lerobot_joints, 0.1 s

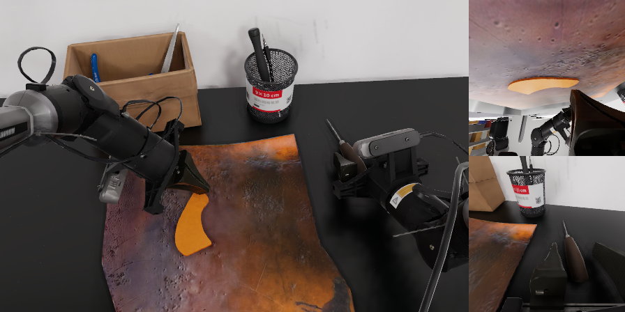R joints 17 125 -43 0 -56 4, 459 -173 22, 89 24 -40, 26 -97 0, 59. L joints -14 128 -86 -47 56 -59, 404 80 33, -3 -62 -78, 98 -18 10, 0. Camera 40 30 575, 61 -1 -79, -4 -100 -2
{"right_j1.pos": 17.3, "right_j2.pos": 124.9, "right_j3.pos": -43.4, "right_j4.pos": 0.2, "right_j5.pos": -56.1, "right_j6.pos": 3.8, "right_grip.pos": 59, "left_j1.pos": -13.7, "left_j2.pos": 128.0, "left_j3.pos": -86.2, "left_j4.pos": -46.9, "left_j5.pos": 56.2, "left_j6.pos": -59.4, "left_grip.pos": 0}

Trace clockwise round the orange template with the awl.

{"right_j1.pos": 17.6, "right_j2.pos": 128.4, "right_j3.pos": -44.2, "right_j4.pos": 0.0, "right_j5.pos": -58.7, "right_j6.pos": 3.8, "right_grip.pos": 56, "left_j1.pos": -13.4, "left_j2.pos": 129.2, "left_j3.pos": -84.7, "left_j4.pos": -47.9, "left_j5.pos": 55.0, "left_j6.pos": -57.3, "left_grip.pos": 0}
